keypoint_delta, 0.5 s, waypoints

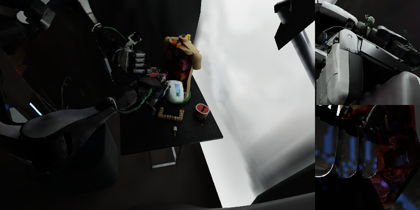R 17 518 538, -19 18 97, -96 -26 -14, 51, tips 50 118 76, 54 43 81, 28 80 14, 41 79 -2, 54 79 -14. L -46 452 599, 62 74 -27, 17 -46 -87, 13, tips 39 -93 72, 38 -53 73, 23 -73 15, 37 -72 0, 52 -72 -12. Camera 630, -1 76 65, 100 2 0

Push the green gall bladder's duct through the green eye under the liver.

R500500500506502501494498499t500500500i500500500 L509500523489510501491500476l500500500
